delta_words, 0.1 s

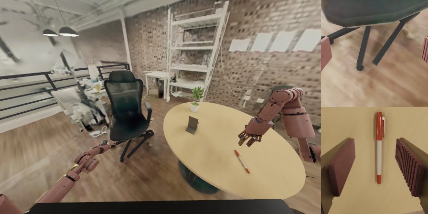R 527 489 363, 1 100 2, 99 -1 -14, 39. L -449 717 529, -2 65 76, 100 2 1, 81. Base. Camera 611, 0 52 86, 100 0 0

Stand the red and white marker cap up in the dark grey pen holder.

R right 2 down 11 near 1 tipnear 2 close 4 L right 0 B500500500
